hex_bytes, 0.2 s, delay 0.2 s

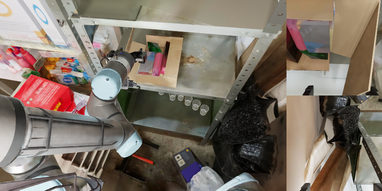R 424 323 225, 10 88 46, -98 0 22, 88. L -105 576 533, 12 50 86, -99 0 14, 76. Camera 744, -9 87 49, 100 10 0

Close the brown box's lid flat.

8008008008008008000007FB7D47F6800800800227
